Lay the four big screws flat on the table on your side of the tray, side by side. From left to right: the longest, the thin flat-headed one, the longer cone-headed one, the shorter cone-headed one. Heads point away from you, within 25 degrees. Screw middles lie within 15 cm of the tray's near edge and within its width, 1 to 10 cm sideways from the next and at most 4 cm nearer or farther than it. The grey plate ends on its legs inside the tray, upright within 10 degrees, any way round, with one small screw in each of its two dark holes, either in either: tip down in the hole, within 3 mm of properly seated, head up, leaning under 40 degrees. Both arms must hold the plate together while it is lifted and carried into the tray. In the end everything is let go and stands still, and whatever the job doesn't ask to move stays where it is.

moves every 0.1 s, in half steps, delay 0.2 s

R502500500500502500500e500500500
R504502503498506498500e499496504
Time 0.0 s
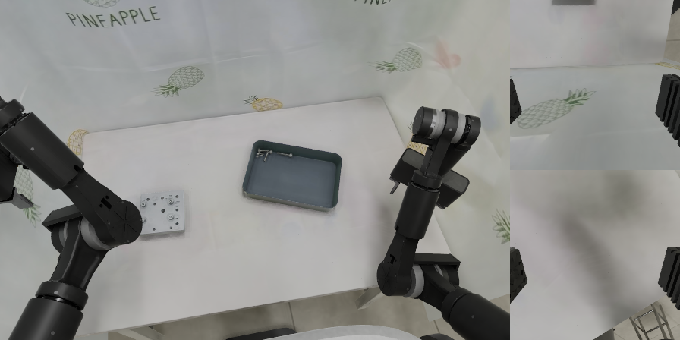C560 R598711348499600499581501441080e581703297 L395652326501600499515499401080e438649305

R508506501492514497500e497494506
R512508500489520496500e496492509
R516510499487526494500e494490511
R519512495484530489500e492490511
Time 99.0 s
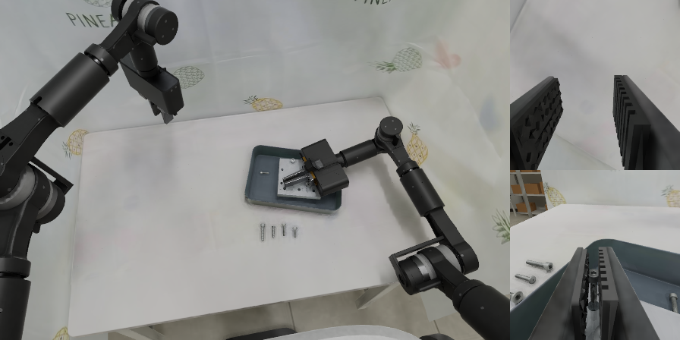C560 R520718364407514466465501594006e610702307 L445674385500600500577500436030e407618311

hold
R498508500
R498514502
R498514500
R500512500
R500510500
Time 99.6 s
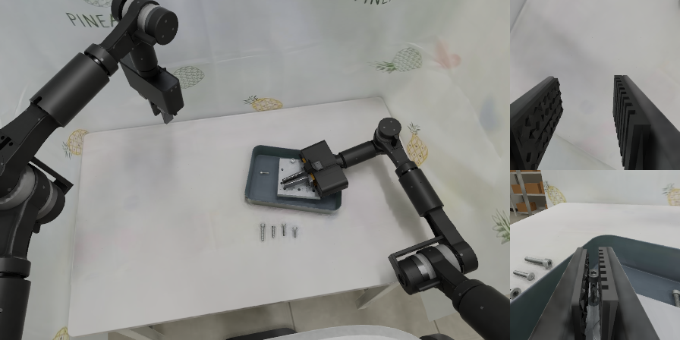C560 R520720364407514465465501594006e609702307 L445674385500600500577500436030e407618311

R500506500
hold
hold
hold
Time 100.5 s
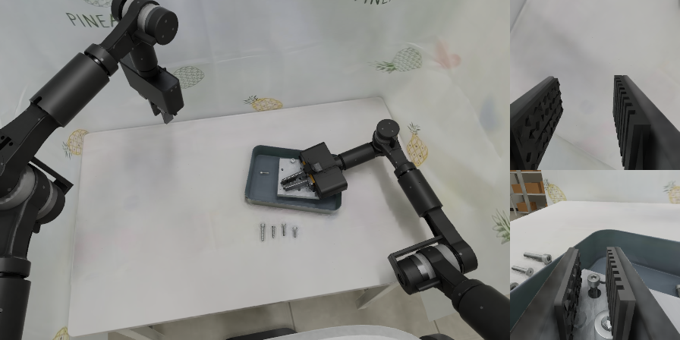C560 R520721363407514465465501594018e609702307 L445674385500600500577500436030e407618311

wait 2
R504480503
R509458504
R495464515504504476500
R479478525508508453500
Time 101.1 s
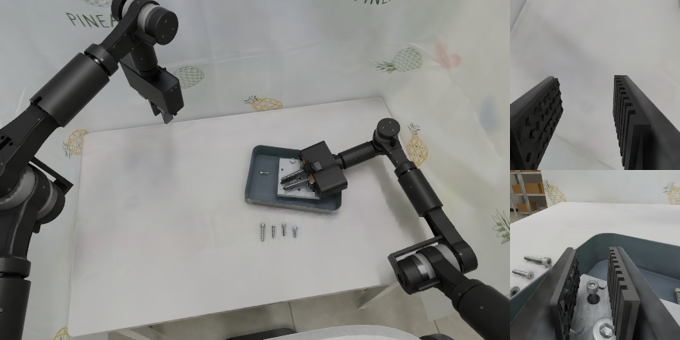C560 R520717364407514465465501594017e609701308 L445674385500600500577500436030e407618311

R471488523512510441500
R469498523514512433500
R470500521516512432500
R470496521518512432500
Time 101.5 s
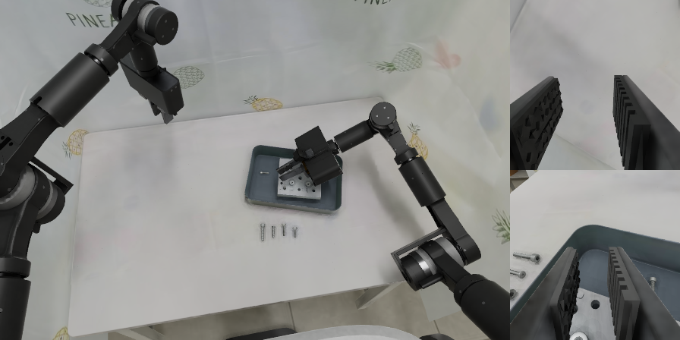C560 R516716369420555475476510597017e608696313 L445674385500600500577500436030e407618311

R470496521518514434500
R469494523520516434500
R466494522519518436500
R463496524521518437500
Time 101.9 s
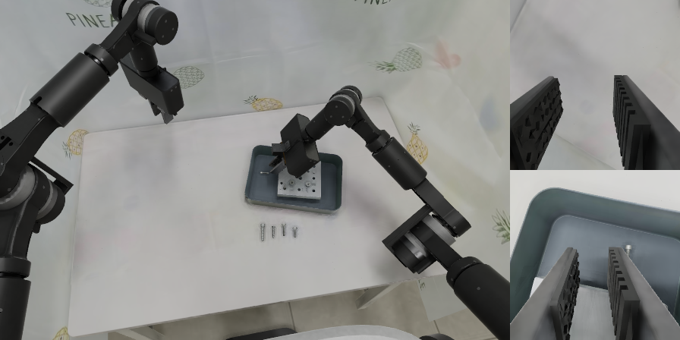C560 R511717375457590492493506600017e597683323 L445674385500600500577500436030e407618311

R465510524520516443500
R462522522519514453500e375444482
R475540514510506475500e419480473
R478552498
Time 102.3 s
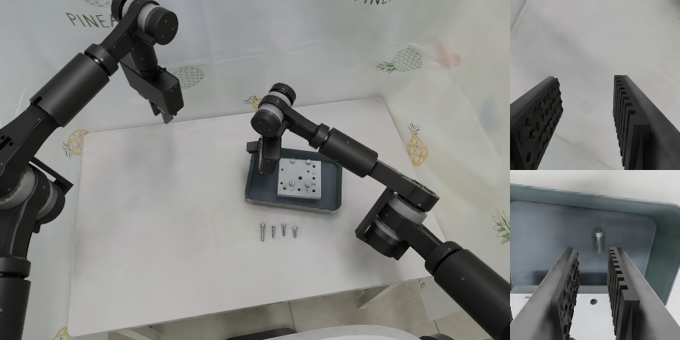C560 R506720381499600509507491599017e578671326 L445674385500600500577500436030e407618311

R498544502
R500528500
R500516498
R500510500
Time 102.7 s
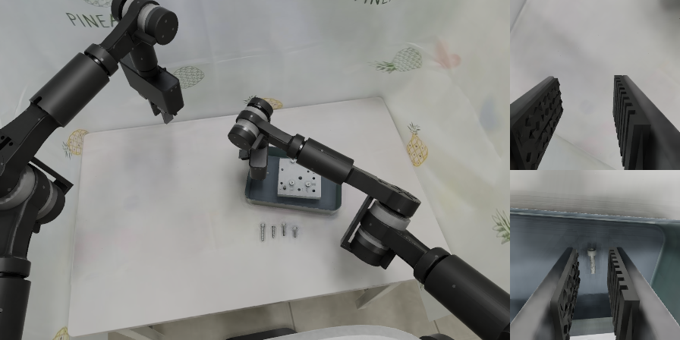C560 R503728382501599510507490599017e570670323 L445674385500600500577500436030e407618311

R500506500
hold
hold
hold
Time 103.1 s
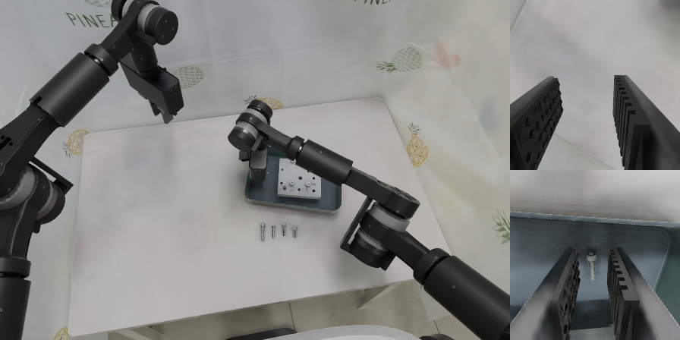C560 R503729381501600510507490599017e570670322 L445674385500600500577500436030e407618311

R498514500500496500500
R496528499500490500500
R498528498498494498500
R502522500
R500512502
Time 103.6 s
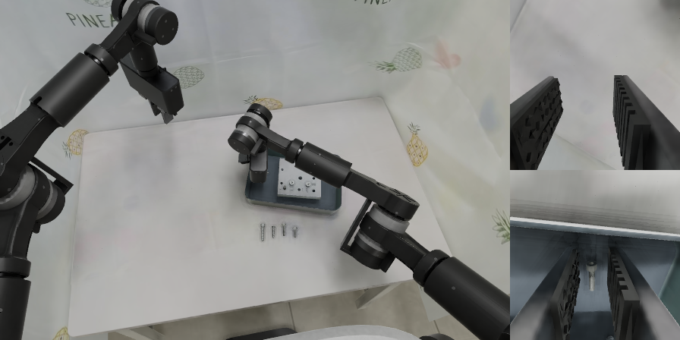C560 R503733382501600510502490599017e570671322 L445674385500600500577500436030e407618311

R500508500
R500504498500500500489
R500500498500500500489
hold
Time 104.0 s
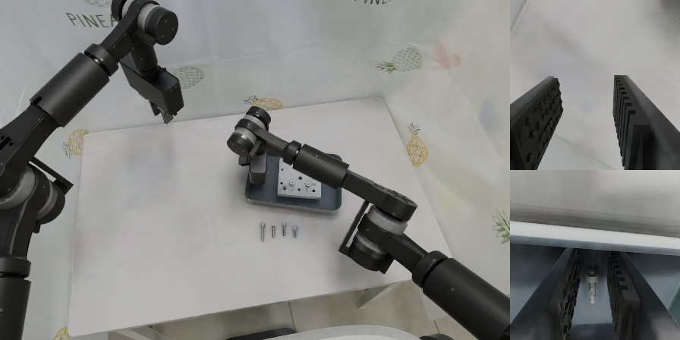C560 R503735382501600510502490600008e569671321 L445674385500600500577500436030e407618311

hold
hold
hold
R500500500500500500507
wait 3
R500484500507504507500
R502468500511508516500
R504454501517512527500
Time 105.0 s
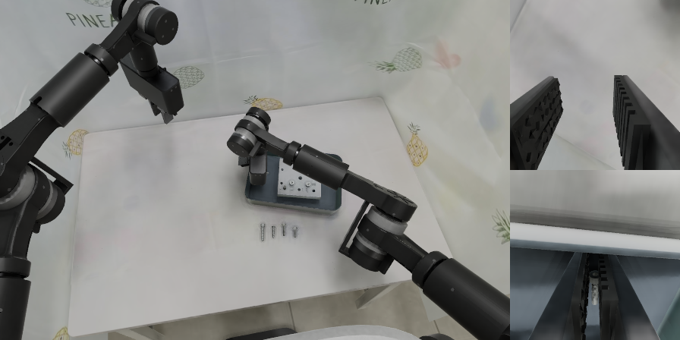C560 R502733381499599512503488599006e572674321 L445674385500600500577500436030e407618311

R510444502522518534500
R514444492523520543500
R520452489524522549500e539620397
R529474475523522555500e533630360
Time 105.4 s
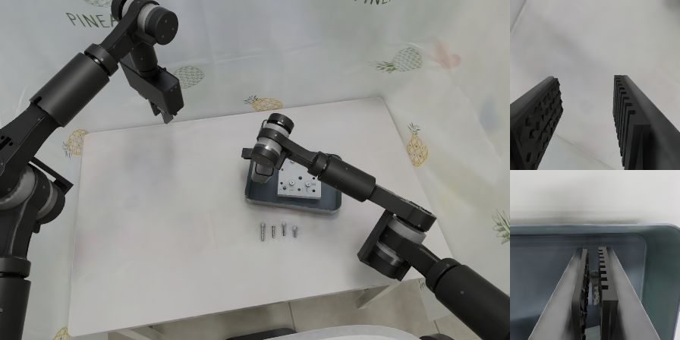C560 R503721382478593530520474594006e585688314 L445674385500600500577500436030e407618311

R538490460520520560500
R551500454516518560500
R561508456514518559500e540584310
R561510454512514559500e523562303
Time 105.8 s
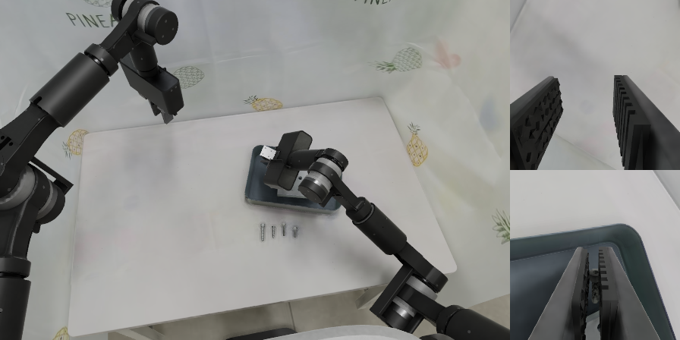C560 R509714378447568551546473585006e595710286 L445674385500600500577500436030e407618311

R557510451508512558500
R563512452507510554500
R563508454507506550500e557510376
R555516463506504538500e556502412
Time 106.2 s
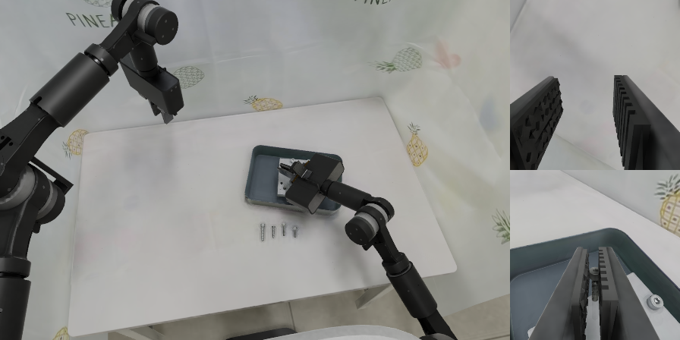C560 R520711369428533561562490578006e605720254 L445674385500600500577500436030e407618311

R546524472501502527500
R524528482500500512500
R511532494
R500520498
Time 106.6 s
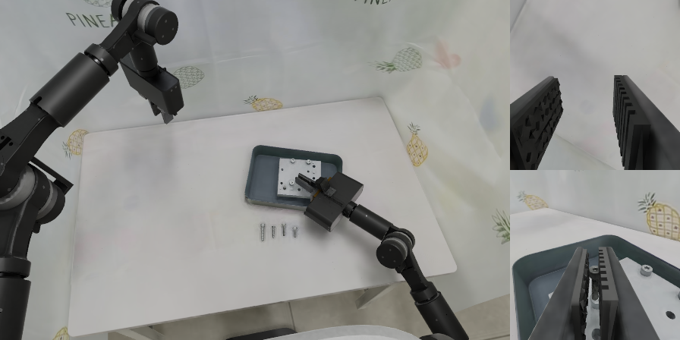C560 R530715364424515564565501576006e616721239 L445674385500600500577500436030e407618311

R500512500
R500504500
hold
hold
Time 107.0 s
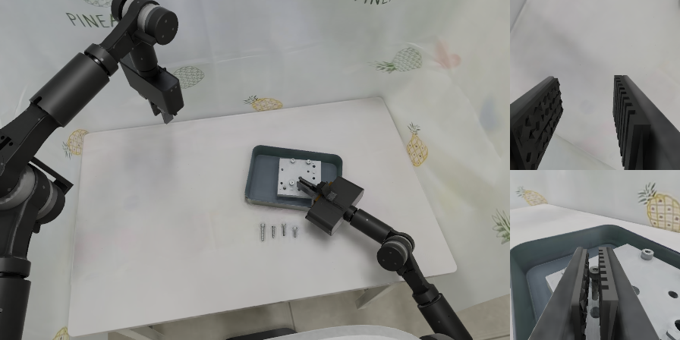C560 R530717364424515564565501576006e619721239 L445674385500600500577500436030e407618311

hold
R502510500
R504518499
R504520499
R502518498
R500514498
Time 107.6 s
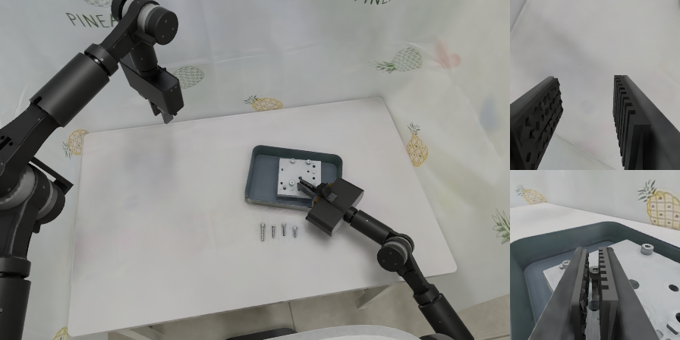C560 R530719364424514564565501576006e620720239 L445674385500600500577500436030e407618311

R500510500
R500504500
hold
hold
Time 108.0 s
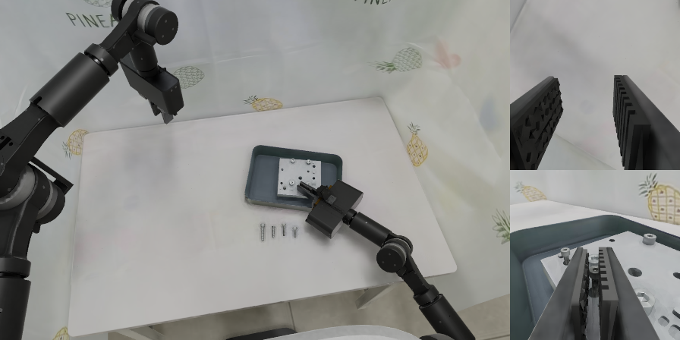C560 R530721363424515564564501576006e621720239 L445674385500600500577500436030e407618311

hold
R500502502
R497502504
R499502504500500500514
R500500502500500500511
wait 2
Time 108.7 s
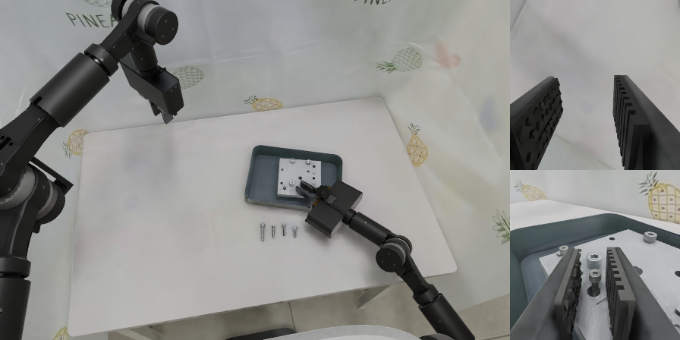C560 R530722364424515564564501576018e621720239 L445674385500600500577500436030e407618311

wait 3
R503484496
R505468495
R516450489
R526440478
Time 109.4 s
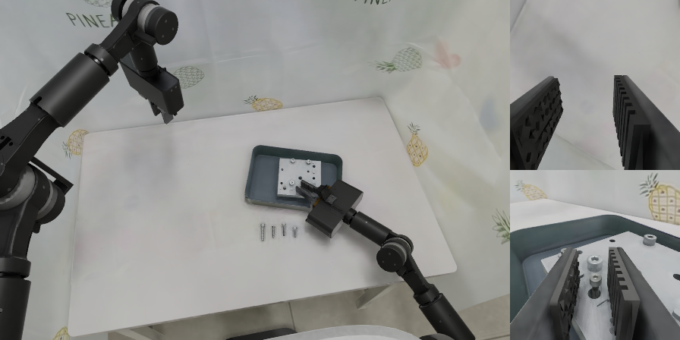C560 R530719363424515563564500577017e621720238 L445674385500600500577500436030e407618311

R526452478
R524466480
R519478485
R512486490e488500486
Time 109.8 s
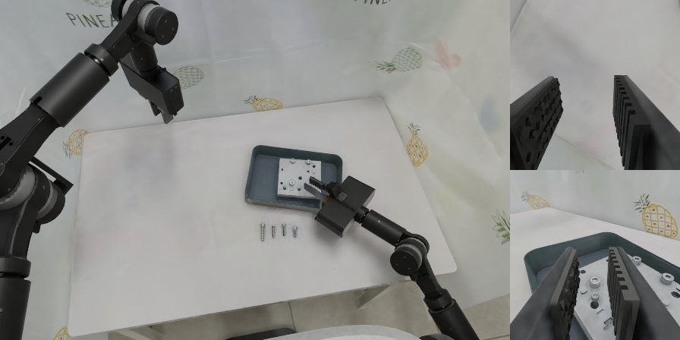C560 R536708359424515563564501577017e620720235 L445674385500600500577500436030e407618311

R507492495e484500489
R504494499
hold
hold
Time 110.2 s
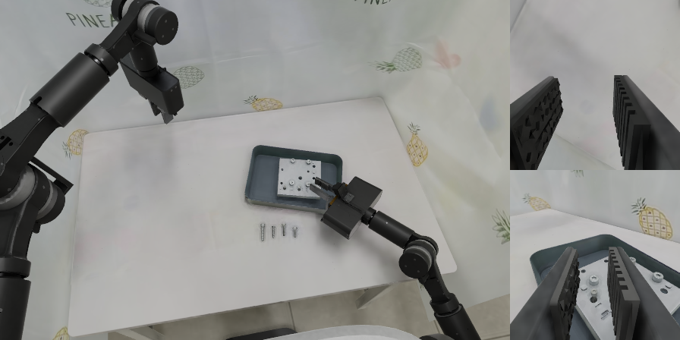C560 R537707358424515564564501577017e620720233 L445674385500600500577500436030e407618311

hold
hold
hold
hold
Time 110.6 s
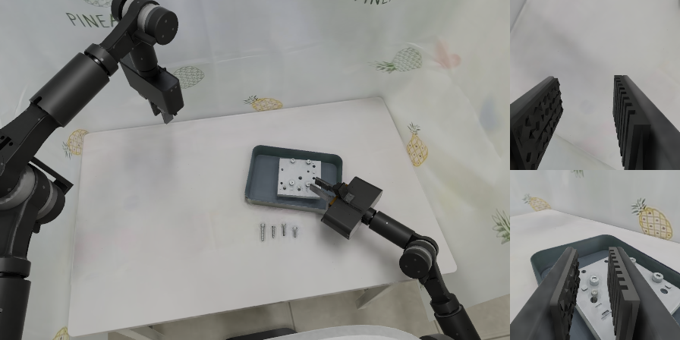C560 R537707358424515564564501577017e620720233 L445674385500600500577500436030e407618311

hold
hold
hold
hold
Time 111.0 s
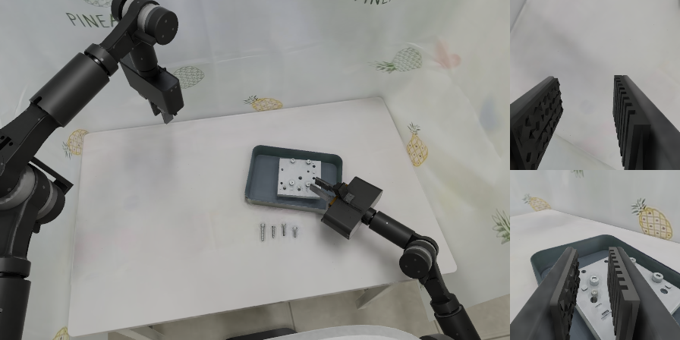C560 R537707358424515564564501577017e620720233 L445674385500600500577500436030e407618311

hold
hold
hold
hold
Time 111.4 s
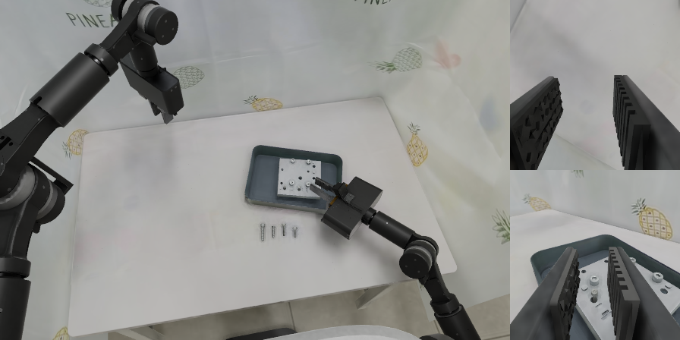C560 R537707358424515564564501577017e620720233 L445674385500600500577500436030e407618311

done
